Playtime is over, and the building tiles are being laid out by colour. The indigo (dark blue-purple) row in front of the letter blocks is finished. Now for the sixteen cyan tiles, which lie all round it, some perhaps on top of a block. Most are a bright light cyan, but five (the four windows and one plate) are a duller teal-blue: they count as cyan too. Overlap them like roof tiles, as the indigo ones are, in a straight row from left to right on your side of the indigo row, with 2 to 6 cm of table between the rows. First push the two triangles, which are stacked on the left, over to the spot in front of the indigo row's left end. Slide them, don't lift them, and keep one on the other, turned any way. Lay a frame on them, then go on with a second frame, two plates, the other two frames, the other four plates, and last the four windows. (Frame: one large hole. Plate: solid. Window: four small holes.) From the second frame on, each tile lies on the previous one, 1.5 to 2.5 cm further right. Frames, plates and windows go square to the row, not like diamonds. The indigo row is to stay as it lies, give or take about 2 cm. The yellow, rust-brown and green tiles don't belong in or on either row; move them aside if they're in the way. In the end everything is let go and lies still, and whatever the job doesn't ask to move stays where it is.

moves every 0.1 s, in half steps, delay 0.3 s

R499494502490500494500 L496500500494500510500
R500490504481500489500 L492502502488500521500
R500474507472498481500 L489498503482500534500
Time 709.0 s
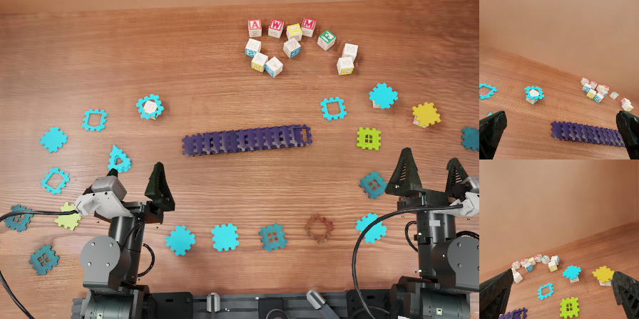C573 R577671304509499600594534491096 L449677301504514599594465501095

R500448512473496475500 L484478504484500542500
R500442519474492470500 L480464507487502548500
R500448523470490468500 L476466509485504552500
R500454528470488468500 L475470511483506552493
R499454532471486466500 L475472511483508552493
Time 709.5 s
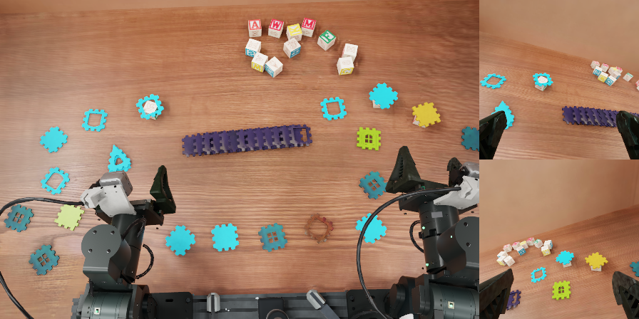C573 R577672306509522597596524485096 L448682301502531595598481504095

R498458538472484469500 L476470513483510552493
R499462544472482469500 L475470515481512551500
R502466548472480469495 L473472519480514549493
R502470550472480469495 L472474520480516549495
R500474554471478471495 L472476520480518549492
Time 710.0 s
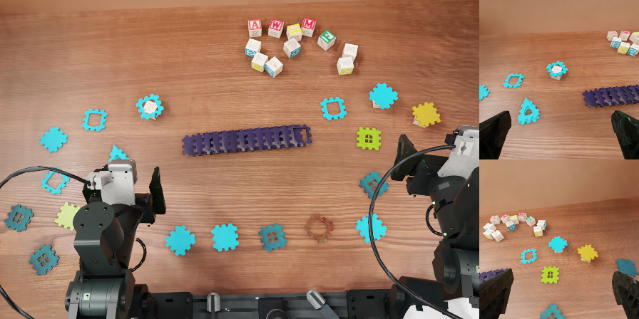C573 R577670310507546589599506489096 L445683302497547588600508499086

R501480557471476471500 L473476521479520546494
R502482559474474473500 L471476525479522546492
R502490562473474475500 L470478526479524543495
R500500563472472476500 L468480525479526543492
R500504566472470476500 L468482525477528542494
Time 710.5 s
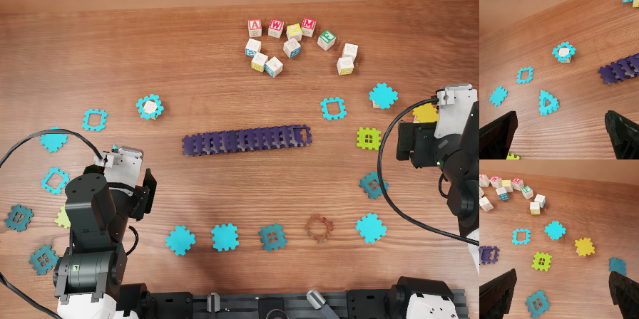C573 R578673320504571571599489504090 L441685304491565576593533482073

R499512564471468478495 L469484528476530539491
R500518566472468481495 L468486530477532538493
R500526563474466482500 L467488532477532535491
R498532562473466484500 L465492531475534534494
R496540558472464485500 L465494531476536532492
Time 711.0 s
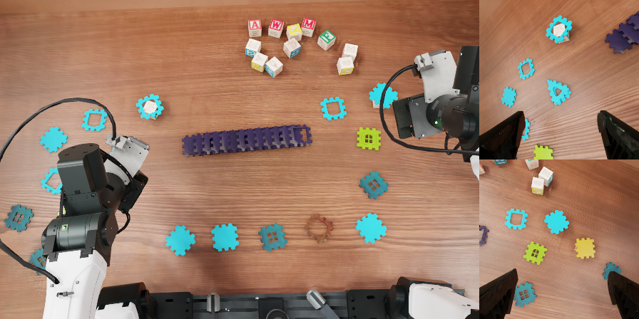C573 R578679330502587550595483525085 L437689306488579561579545458060

R496544558471464487500 L464496532475538529494
R496552554471464490500 L464500532475540527492
R497556552473464491500 L464504532474540524494
R496562546472464492495 L464506529475542522493
R494564541474464493495 L464508529474542520495
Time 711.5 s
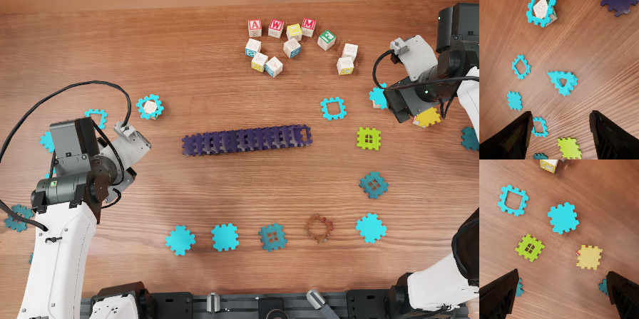C573 R579690338500596528588487545085 L433692309487588546562544434048

R493568535474464496500 L464512529474544517494
R493568531474464496500 L464514529476544513500
R495544525483472497500 L471506525487534511500
R495520520494482499500 L471508522485534510500
R496498514501488498500 L469514521480536507500
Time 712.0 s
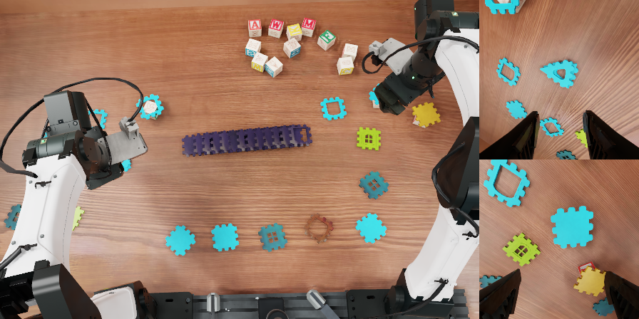C573 R578706344499600503576499565081 L427699312487596526537529411037

R495492516504492498500 L465522523478540505494
R496496511503494499500 L466524522479538504494
R496496511 L472516520484534504500
R497498510 L477504519493524503500
R497502505 L481504516495520501500
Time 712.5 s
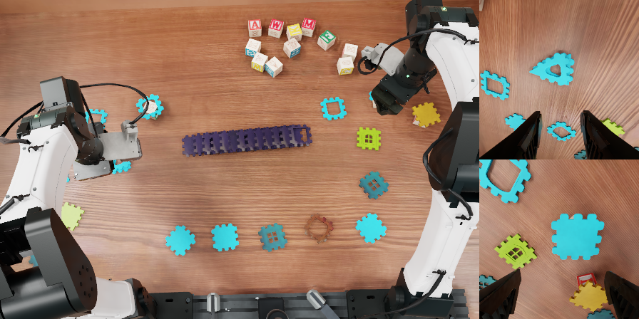C573 R578709345499600500572501570081 L423705313490599512516514402032

R500504500 L479504515495518501500
R501506498 L479508515493518500500
R501504498 L480510514493516500500
L479508515493516500500
L479508515493516500500
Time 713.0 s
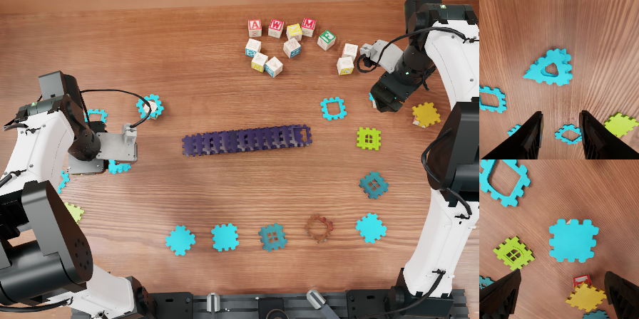C573 R578708347499600501570500571081 L421708314491599507504507400032

L482502515497512501500
L483498513499508502500
L486494512
L487496513
L487496513
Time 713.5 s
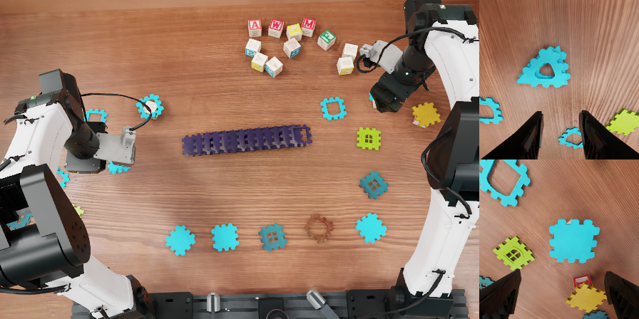C573 R578709347499600500570500571081 L420710314493600501496501400032

L487496513
L489498510
L493498503
hold
hold
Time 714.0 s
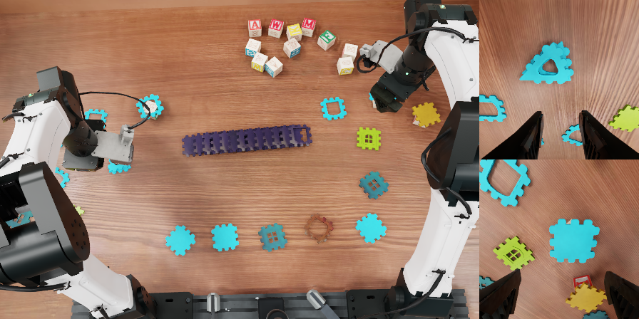C573 R578709347499600500570500571081 L418709316492600502495502400032

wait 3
L499506502
L497512505
L496516507
L496516507
L496514511
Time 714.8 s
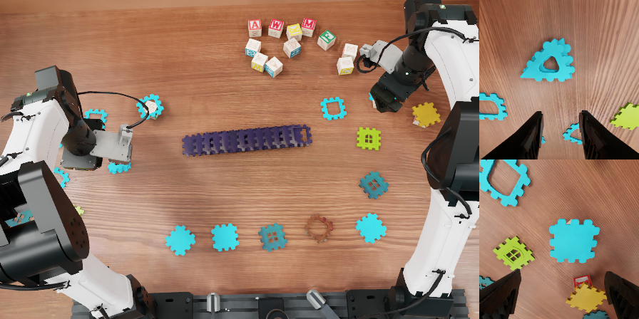C573 R578709347499600500570500571081 L418710315492600501494501400032

L496514511
L496516511
L496516511
L495514509503498499500
L497514510
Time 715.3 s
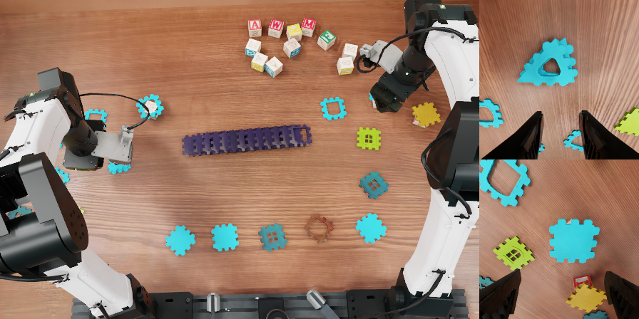C573 R578709347499600500570500571081 L417713316492600500495500400032

L497516510
L499516509
L499516509
L499516509
L500516507
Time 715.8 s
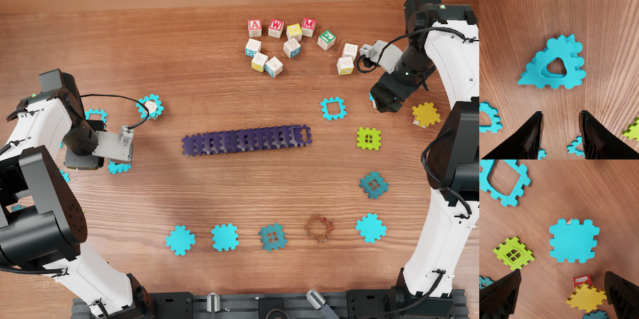C573 R578709347499600500570500571081 L417716318492600501495500400032

L500516507
L500518507
L501518505
L500518504
L500518504
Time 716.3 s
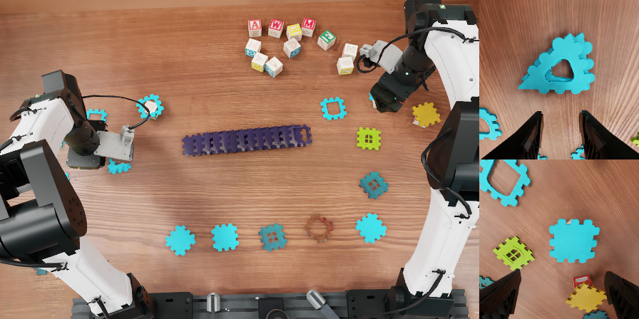C573 R578709347499600500570500571081 L416719319492600501495501400032

L501518503
L502520504
L502520504
L502520501
L502520501
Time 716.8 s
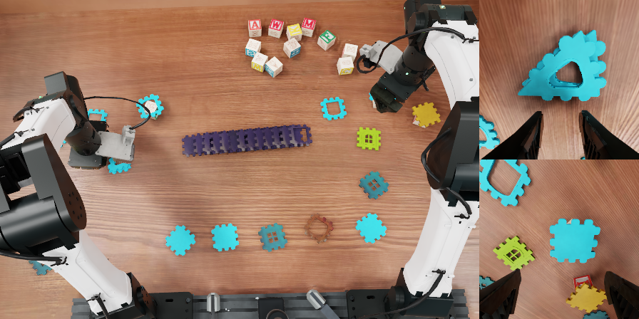C573 R578709346499600500570500571081 L415722320492600501495501400032

L500500500
L500500500
hold
hold
hold
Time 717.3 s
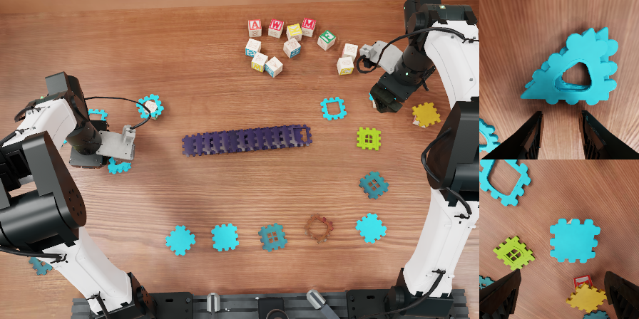C573 R578709346499600500570500571081 L415723321492600502495502400031

hold
L512502500500502500500
L519506500500504500500
L532510493500508500500
L543514486498510499500
L559516475498514499500
L574516465498518496500
L587516456495520492500
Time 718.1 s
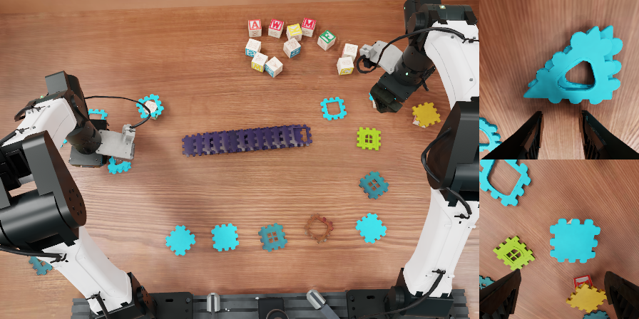C573 R578709346499600500570500571081 L415724322490599503494502400031

L587518452493520491500
L586522449493520491500
L586522449493520491500
L595520450495524490500
L604520439492526490500
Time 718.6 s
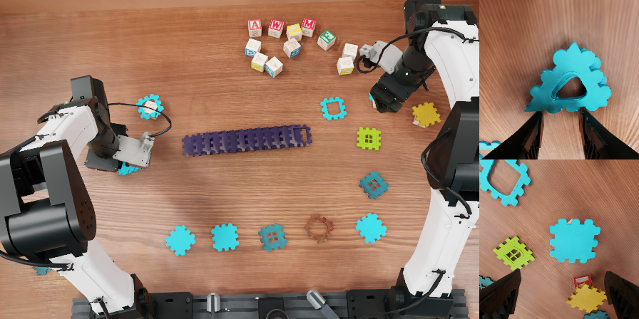C573 R578709346499600500570500571081 L426723319488599506482504402031

L596524441490524489500
L585526444490520489500
L584522441490512489500
L586526438489506487500
L589524437489500487500
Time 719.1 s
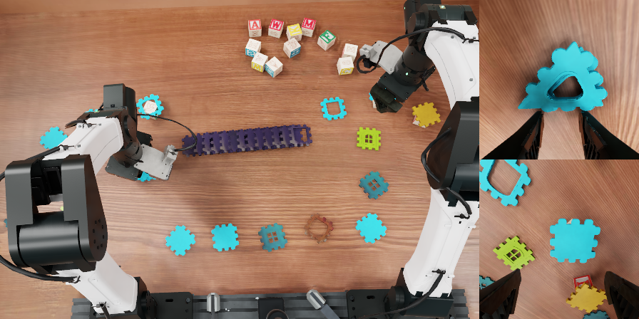C573 R578709346499600500570500571081 L437723316487599508469504405031

L587524436489498487500
L583528436489496487500
L573526437489494487500
L584526438492494486500
L573528437489494487500
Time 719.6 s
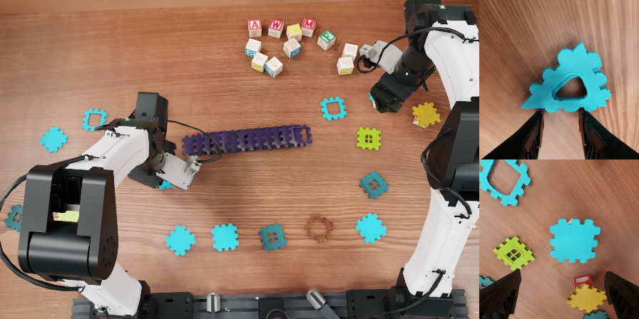C573 R578709346499600500570500571081 L449723312487599509462503408031

L575534438490494485500
L574534435489494487500
L587538433491496483500
L586534426488496486500
L556538431481492484500
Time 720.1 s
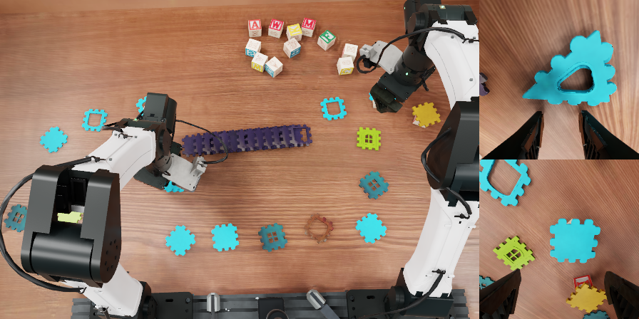C573 R578709346499600500570500571081 L450723312486599510463504407031

L547534433481492484500
L554534434483494483500
L547534437483494483500
L537534438480496483500
L532532440481498484500
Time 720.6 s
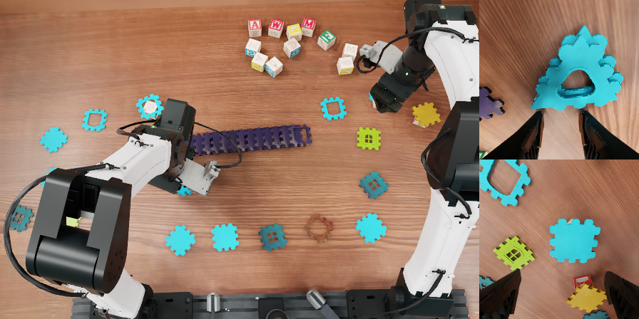C573 R578709346499600500570500571081 L458723310485598513462507408031

L533528441481498484500
L500500500500500500500
L500500500
hold
L505500499
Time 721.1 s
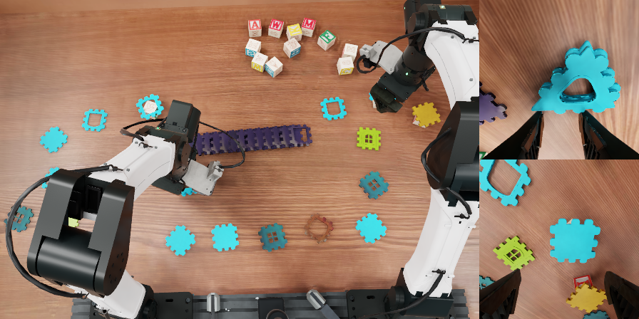C573 R578709346499600500570500571081 L459723309486598513464507407031

L505502499
L505500499
L504500498
L504502498
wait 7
L493490500
L486478503
L488452497500498500500
L489426498505496499500
L487404506512486496500
L484398511516474493500
L466414510514460492506
L451430508513452494506
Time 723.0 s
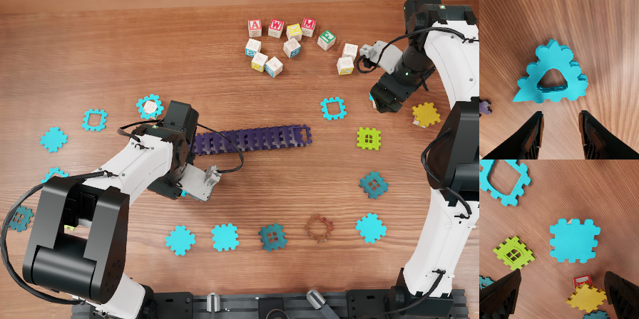C573 R578709346499600500570500571081 L458718305485599507463500407031

L437450509511446493509
L429462509511446493506
L426470511510446495510
L424474510510446495507
L426476511510446495510
